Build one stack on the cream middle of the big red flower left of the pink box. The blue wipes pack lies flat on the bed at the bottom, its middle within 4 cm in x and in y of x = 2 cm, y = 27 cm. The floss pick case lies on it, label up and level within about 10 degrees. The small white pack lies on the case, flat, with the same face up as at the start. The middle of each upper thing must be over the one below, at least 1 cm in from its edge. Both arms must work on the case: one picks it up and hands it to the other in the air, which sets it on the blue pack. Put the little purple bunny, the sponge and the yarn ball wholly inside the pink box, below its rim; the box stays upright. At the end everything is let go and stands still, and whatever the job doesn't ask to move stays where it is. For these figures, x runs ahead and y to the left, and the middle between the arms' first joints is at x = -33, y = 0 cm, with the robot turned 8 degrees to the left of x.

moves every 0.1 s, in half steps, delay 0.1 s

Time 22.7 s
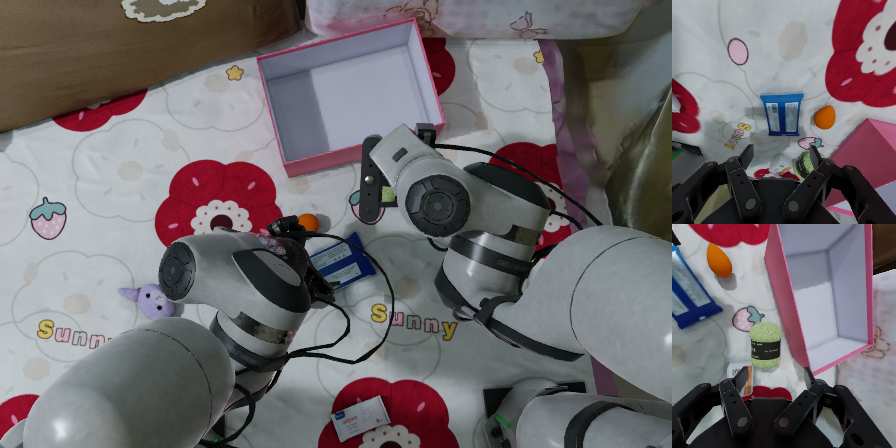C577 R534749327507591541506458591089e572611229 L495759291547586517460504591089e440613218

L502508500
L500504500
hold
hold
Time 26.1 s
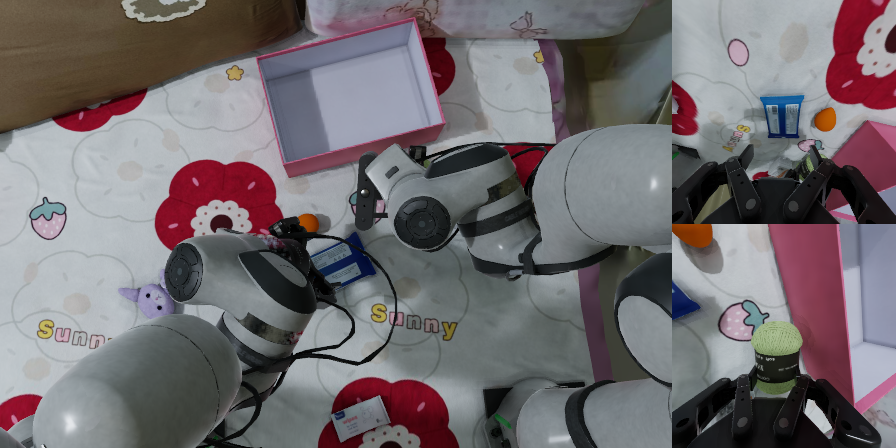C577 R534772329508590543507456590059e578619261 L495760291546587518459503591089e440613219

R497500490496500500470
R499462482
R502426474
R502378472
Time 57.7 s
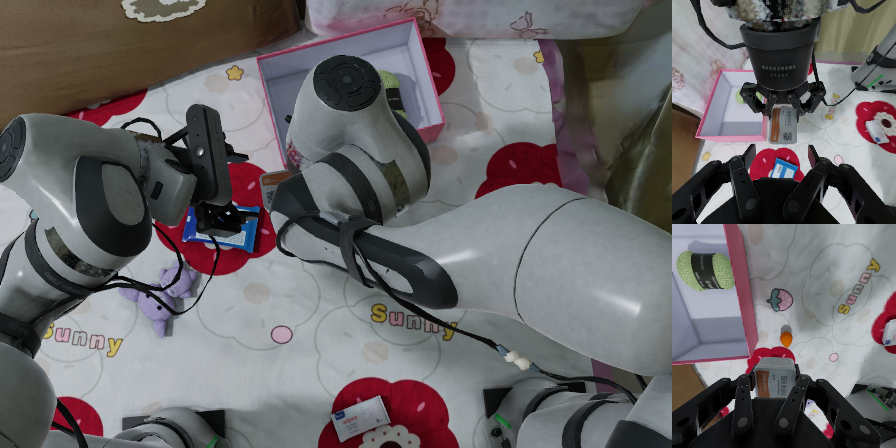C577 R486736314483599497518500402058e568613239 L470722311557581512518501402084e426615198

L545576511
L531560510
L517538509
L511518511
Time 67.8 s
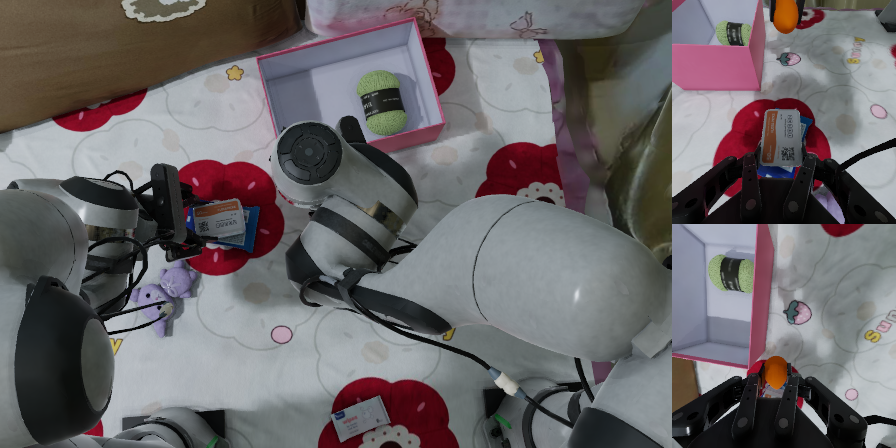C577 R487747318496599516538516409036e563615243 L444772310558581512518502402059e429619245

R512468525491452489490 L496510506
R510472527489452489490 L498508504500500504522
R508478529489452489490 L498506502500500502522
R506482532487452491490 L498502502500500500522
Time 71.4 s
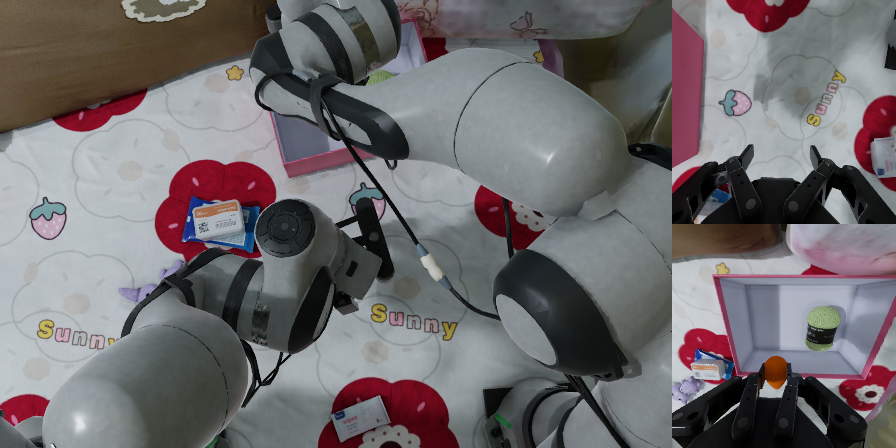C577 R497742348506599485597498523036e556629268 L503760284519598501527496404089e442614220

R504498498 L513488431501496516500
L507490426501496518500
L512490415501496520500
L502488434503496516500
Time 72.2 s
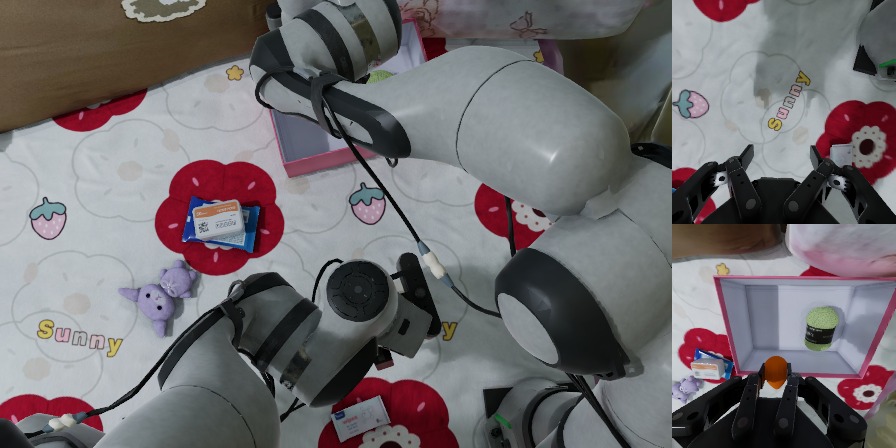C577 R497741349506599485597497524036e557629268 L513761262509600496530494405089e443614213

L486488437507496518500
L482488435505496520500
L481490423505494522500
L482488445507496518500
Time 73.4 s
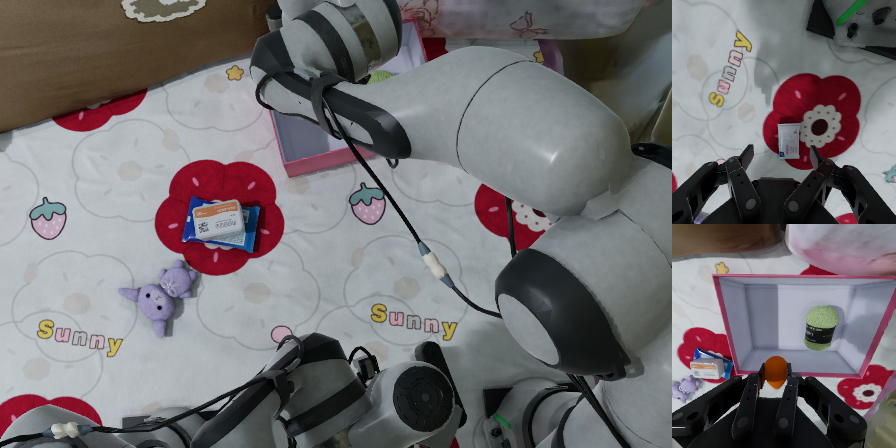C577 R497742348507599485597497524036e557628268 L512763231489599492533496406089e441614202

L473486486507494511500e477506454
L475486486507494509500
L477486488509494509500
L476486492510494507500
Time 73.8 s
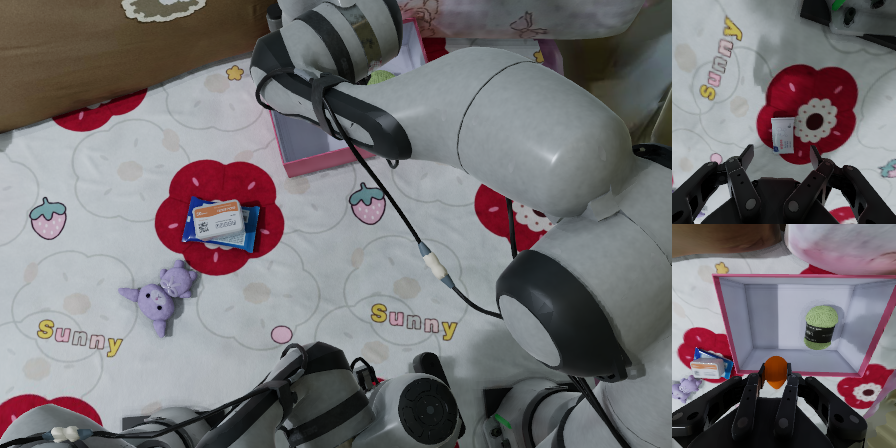C577 R497741348507599485597497523036e557628268 L510763227486599491533496406089e441614201

L476486496510494507500
L478486501508494507500
L480488505508494505500
L482488507508494505500
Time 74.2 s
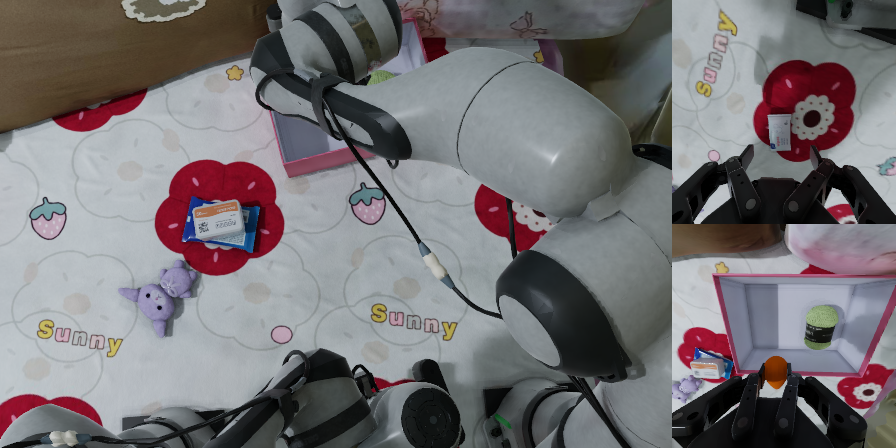C577 R497741348507599485597497523036e557628268 L509763225485598491533497406089e440615199

L484488507508494505500
L484488507508494505500
L484488507508494505500
L486488507508496503500
L489490507508498503500
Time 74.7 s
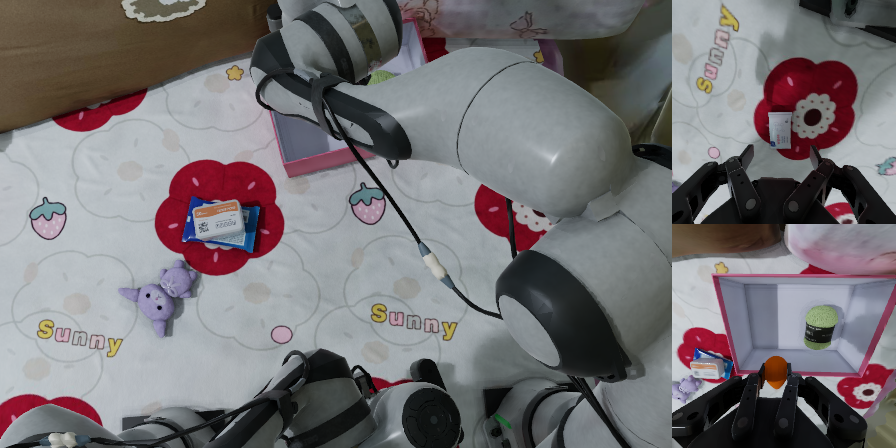C577 R497741348507599485597497523036e557628268 L508762225484598492535498406089e440615198

L492494505506500500500
L494498504
L496502502
hold
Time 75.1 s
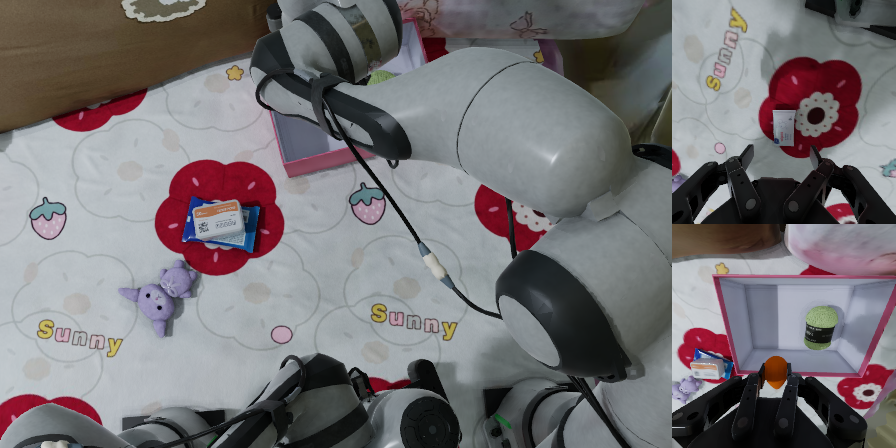C577 R497741348507599485597497523036e557628268 L507761226483598495535501406089e438615195

L502504498
L504502496
L504502496
L504502496
L504502496
L504502496
L504502496
R498530504 L506522496496500500481
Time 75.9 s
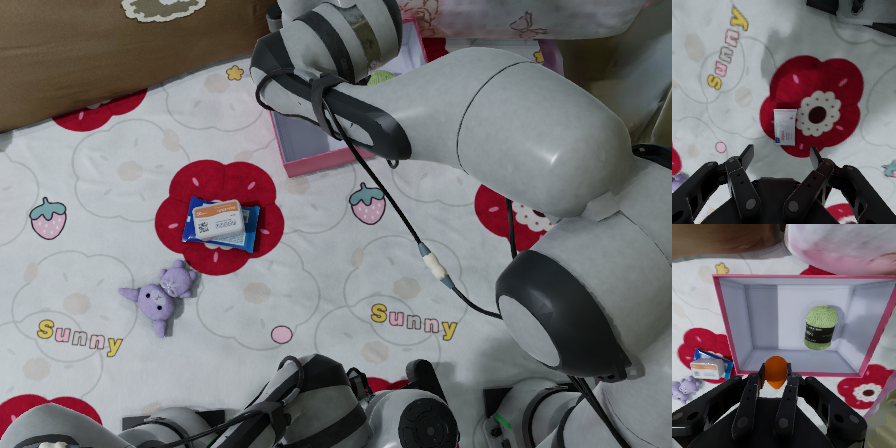C577 R497741348507599485597497523036e557628268 L507761226483598496535502406089e437615195

R496560506 L508540497496502502481
R496564506 L508544499496502502481
R496582506 L504554500496502502495
R496590506 L504558502
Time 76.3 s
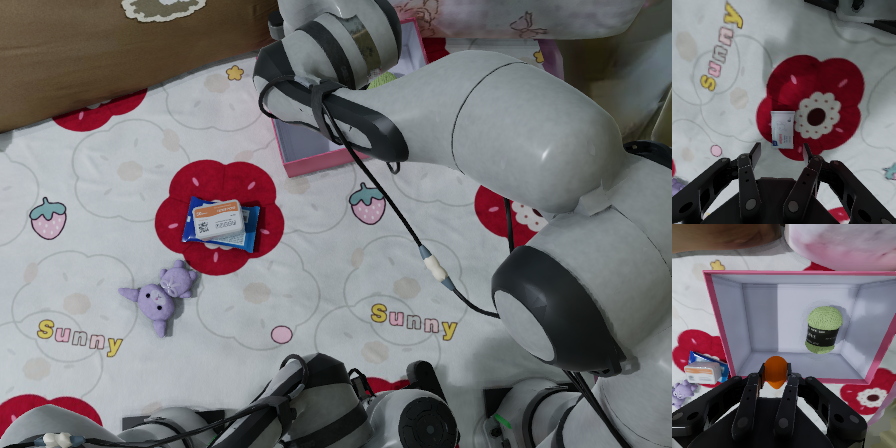C577 R497747348506599486597497523036e556630269 L507764225483598494535500406070e441615199

R496584506 L504552504
R496588506 L502550502
R496592506 L504546500
R496574506 L504534500
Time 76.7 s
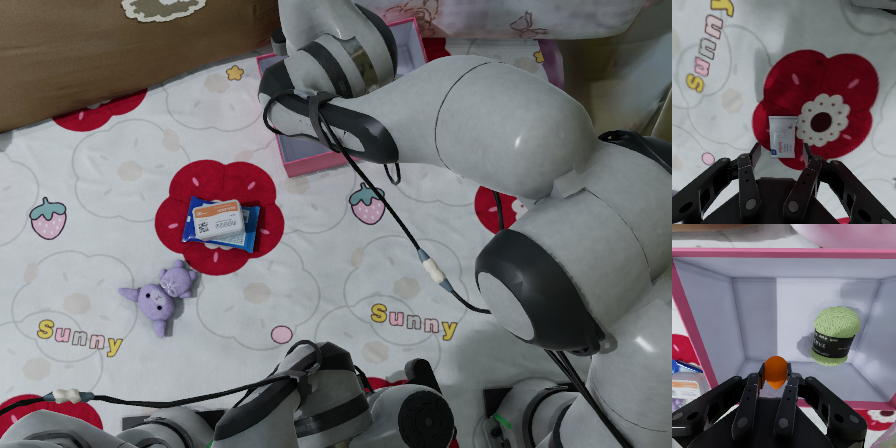C577 R497760348506599485597497524036e554634273 L507771226483598494535500406070e447615209

R496560506 L504530498
R496548506 L506524498
R496534506 L506520500
R496528506 L508516503
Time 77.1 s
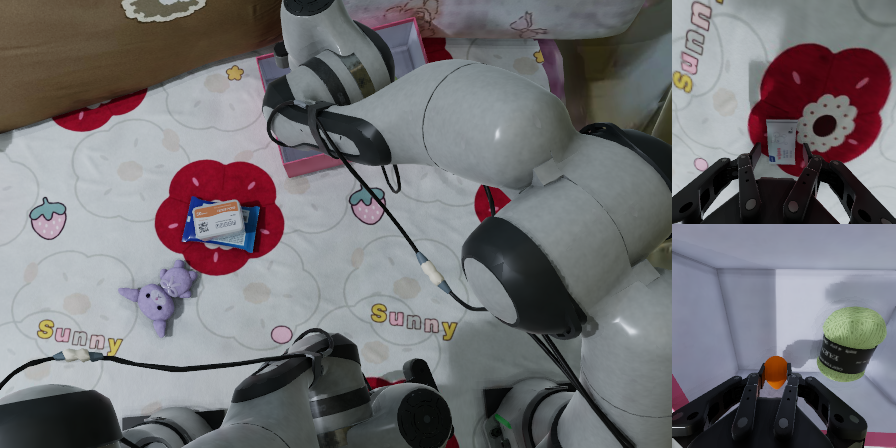C577 R497769348506599485597497524036e552638277 L507775225482598493536500407070e450615218

R496522506 L508514505
R496518506 L508510505
R496516506 L508508505
R496514506 L510506505
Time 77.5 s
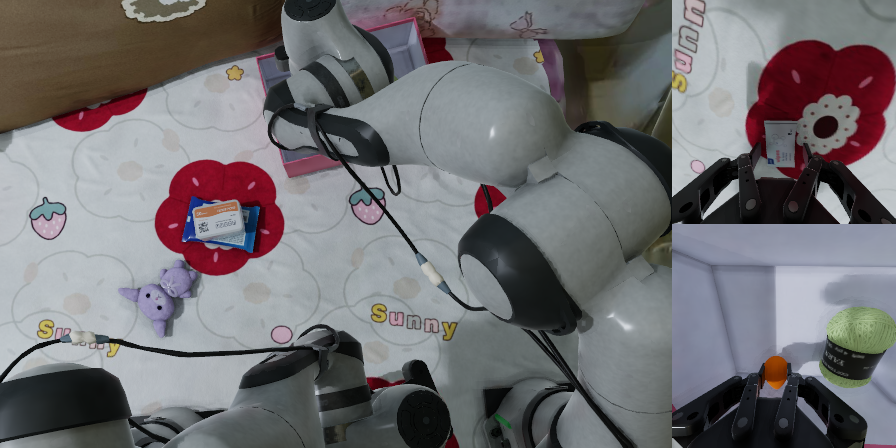C577 R497771348506599485597497524036e552639277 L507777225482598493536500407070e452616221

R495510508498500500520 L510504507502502498492
R495510508498500500520 L510504507502502498492
R495508508498500500520 L512504507500502498485
R495506508500500500512 L510504505500502498492
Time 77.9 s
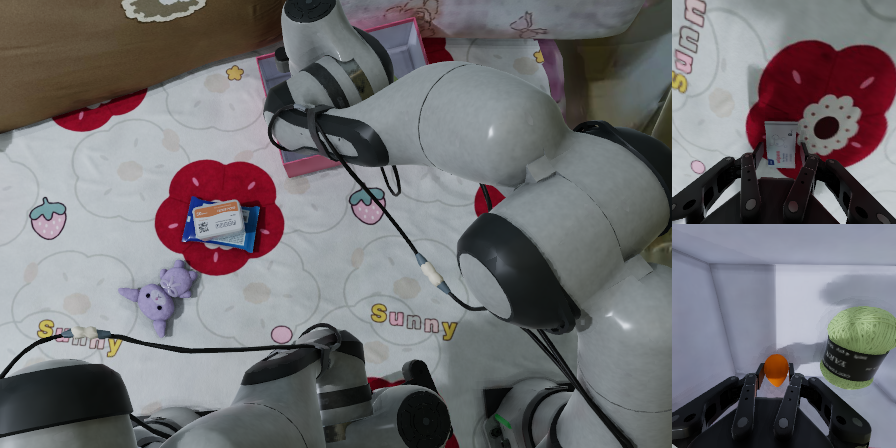C577 R497772348507599485597497524049e552639278 L507777225482598494535500406062e452616222

R495504508 L508504503498502500485
R495502508 L506502500498500500491
R498470506 L504500498498500500484
R498438502 L500500500500500500491
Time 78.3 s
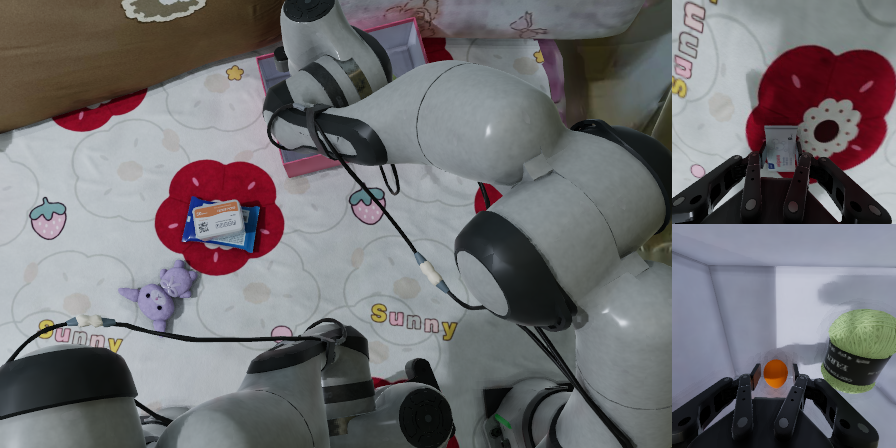C577 R497773349506599485597497524055e551640278 L508777226483598493535499406047e453617225

R502432498 L498498500502502500492
R513412485 L498498500502502500479
R524400475 L498498500502502500480
R530394468 L498498500502502500480
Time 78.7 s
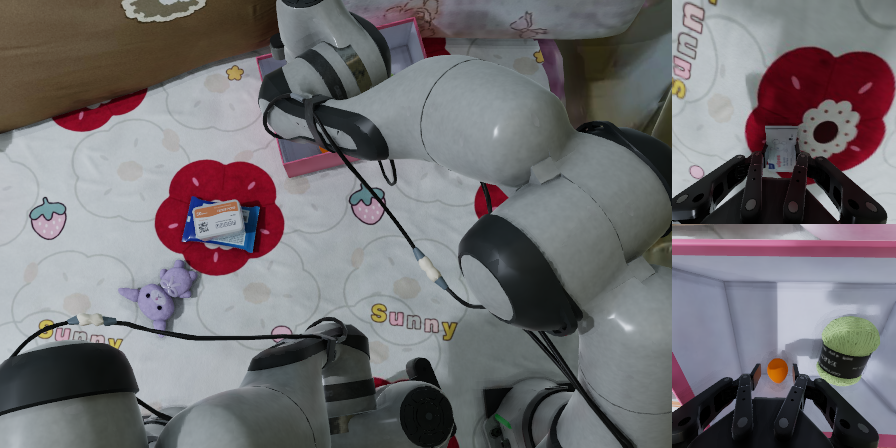C577 R496766351506599487597497524055e552638277 L508777226483598492535499406042e453617225

R551400457
R568412444498500502500
R583426431500500502500 L498500502
R593442422500498504534 L498494502
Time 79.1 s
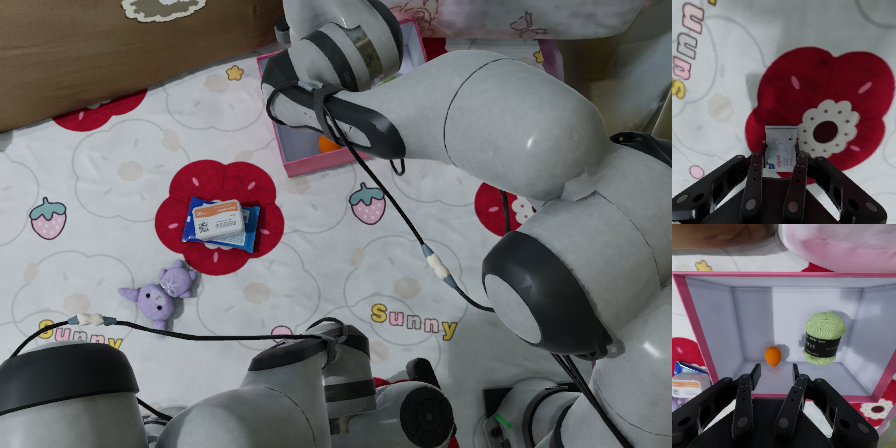C577 R500753351507599488597496523055e556631271 L508777226483598493535499406042e453617225

R598452416500498504534 L498490502
R598460416502498506533 L498486502
R596466416503498508519 L495462510
R596470418503496508506 L493442518
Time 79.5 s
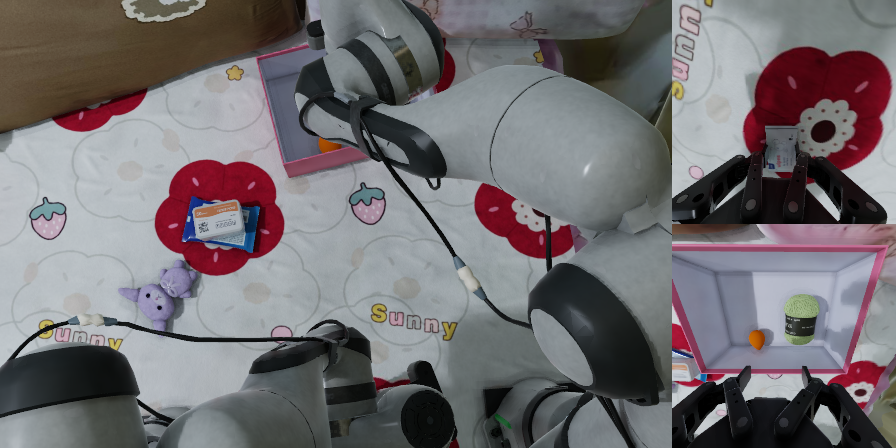C577 R513746344508599489597495522086e563623262 L509777224483598492534498406042e452616223

R596472416503498510500 L492422532
R596472418503498510500 L492420562510502501490
R596472418505498510500 L495422578510504499490
R594472418505498510500 L496428588506506498490
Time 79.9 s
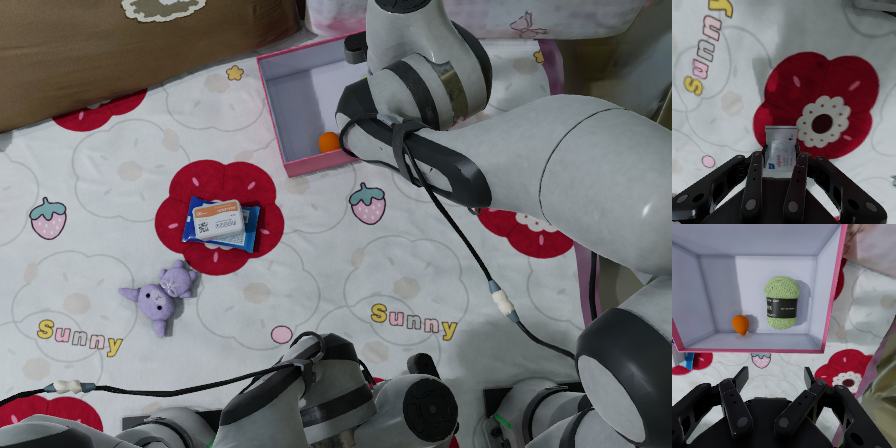C577 R526743337507599491597495523089e569616251 L508769228482598492534499406042e447615210

R592472418505498510500 L492446590
R590474418505498510500 L490462590496504500490
R587474420505500510500 L486474591494504500490
R563482432505500508500 L488482567494504502490
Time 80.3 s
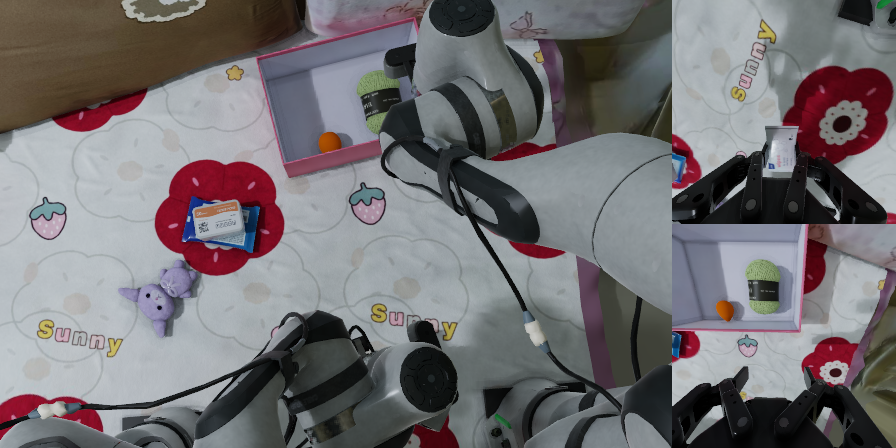C577 R540740330506600493597496523089e575612240 L507762242482598497532503405042e443615203

R562482434505498508500 L481486569494504502490
R567482432505498508500 L477488571494506502490
R577482429505498508500 L473488580494508502490
R562486440505498508500 L478490563494506502490
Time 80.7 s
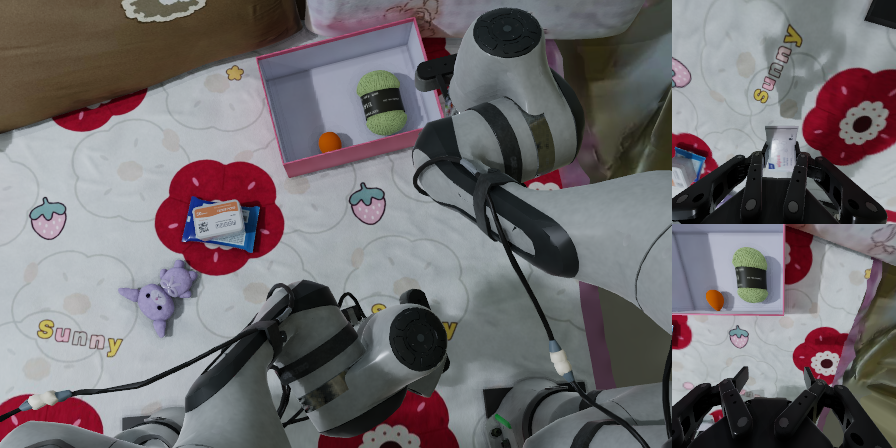C577 R549737324505600494597496523089e580611230 L504760253482598498531504405042e444614205

R566484440505498508500 L474492564492506501490
R570482440507496509500 L470494566492506501490
R580482439508496507500 L463494576492506501490
R566486446506496506500 L472496558492504501490
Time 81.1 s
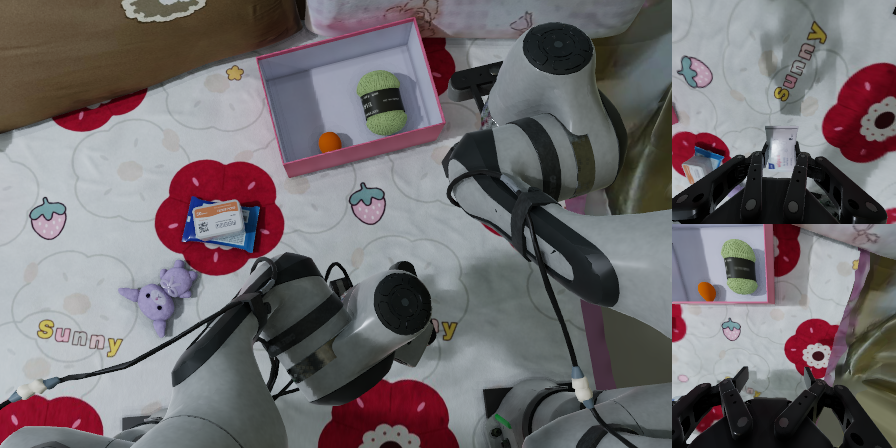C577 R559734320503600496597498522089e584610221 L499759264481598499529505404042e444614207

R560488442506496504500 L468496560492504499490
R554490435506496504500 L462496562492506499490
R559490430506496502500 L453494573492506499490
R546492437504496502500 L464496558492506499490
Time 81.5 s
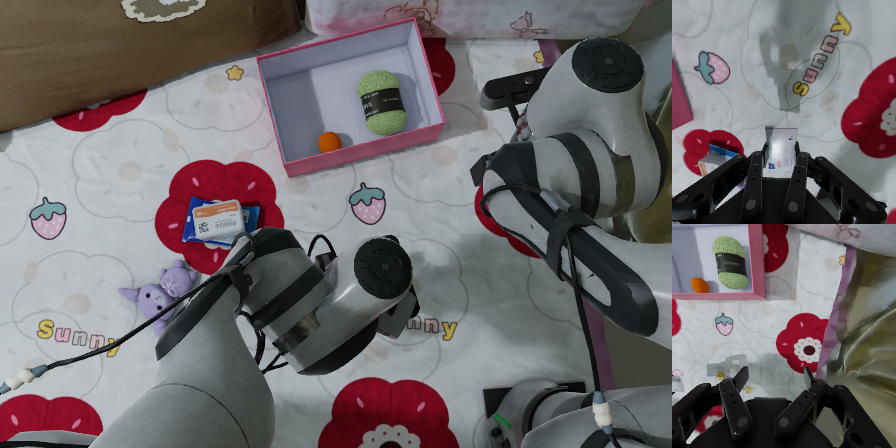C577 R568732316501600499598499522089e587611212 L493758273481598499527504404042e444614210

R530494446 L460496558492506499490
R515498457 L456498559492506499490
R506502462 L446496567494506500490
R506504466 L456498553494504500490
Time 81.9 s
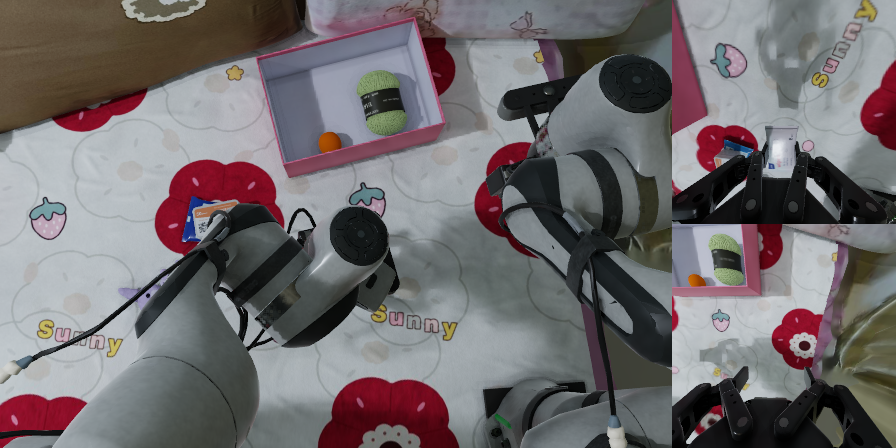C577 R572731313501600501598499521089e589612206 L486757282480598499525504403042e443614212

R506506468 L452498555494506500490
R506502472 L448498557494506500490
R505500480 L440496564494508500490
R503496488 L453498551494506498490
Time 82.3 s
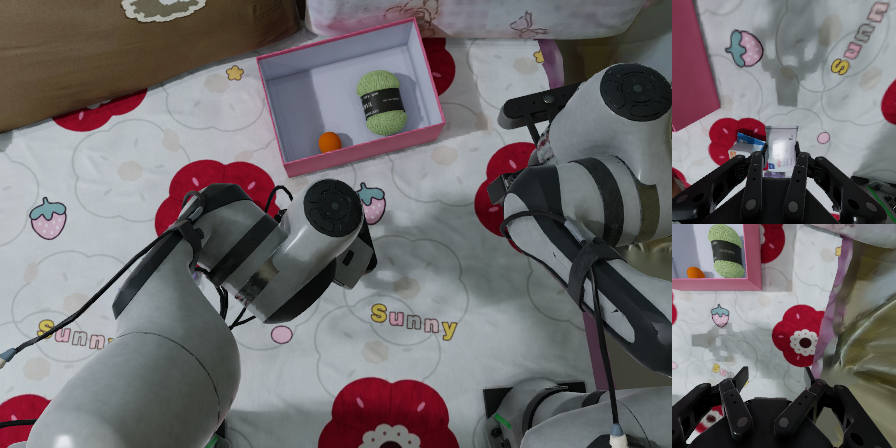C577 R572732310500600500597500523089e589613204 L478756290479598500524505403042e442614215

R500496496 L447500549494506498490
L439500546494506498490
L428498551496508498490
R500504504 L445498542496506498490
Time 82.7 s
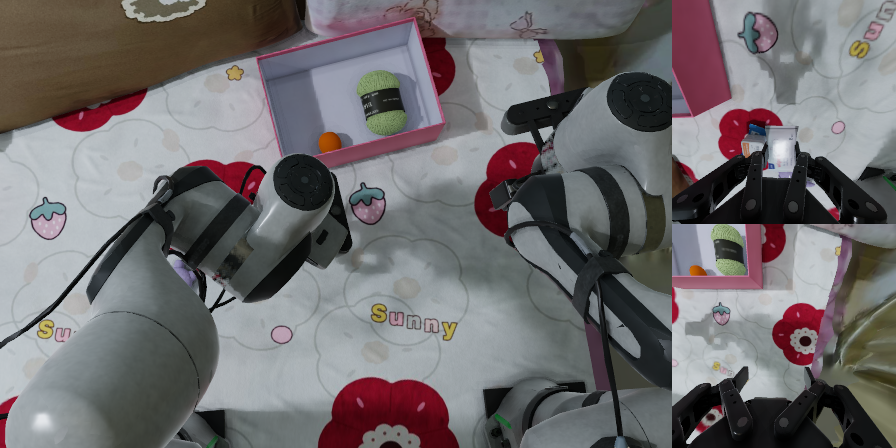C577 R573731308500600501597500524089e590614200 L469755297479598499522504403042e441613217

R500504504 L437498538496506498490
R500504504 L434496534496508498490
R500504504 L430496531498508498490
R500504504 L432494530498508498490
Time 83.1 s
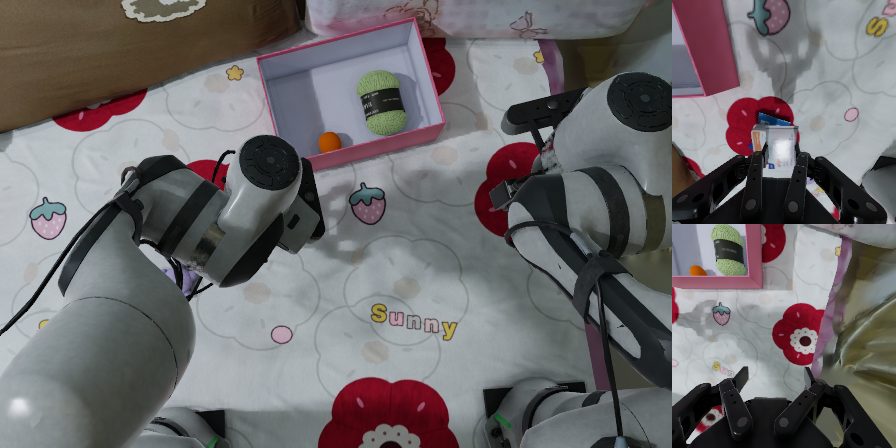C577 R573731308500600501597500524089e590614200 L460754302479598499520503402042e440613218

R500504504 L444496530500506498490
R500504504 L456496529500506498490
R500504504 L466496528
R500502504 L472496526
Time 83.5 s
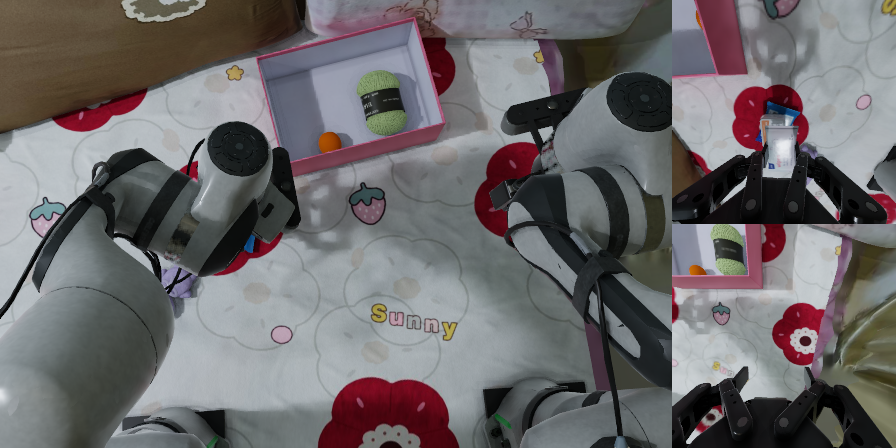C577 R573731308500600500597500524089e590614201 L453753306479598499518503402042e439613218

R498500504 L476498527
R498498506 L478498527498506500490
R498496506 L480500527498506498490
R498496506 L482502525496504498490
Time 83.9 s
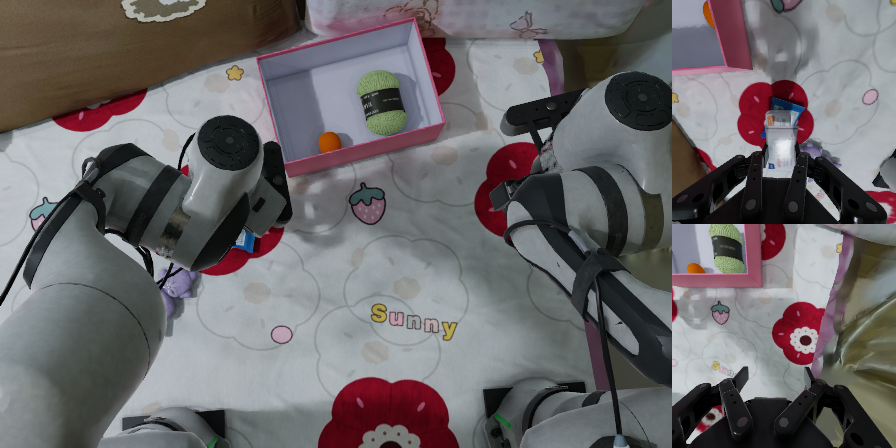C577 R573732308500600500597500524089e590614201 L450752308479598501517504402042e439613219

R498498504 L482504525496504498490
L485506519496504498490
L489508515496504498490
L491508511496504498490
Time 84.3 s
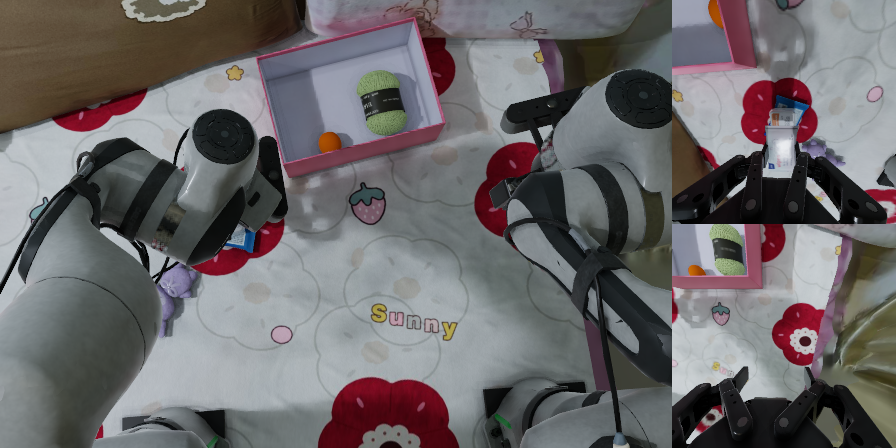C577 R573731309500600500597500524089e589614201 L448752310478598501517505402042e438613220

L493506512
L493506512
L493506512
L493506510
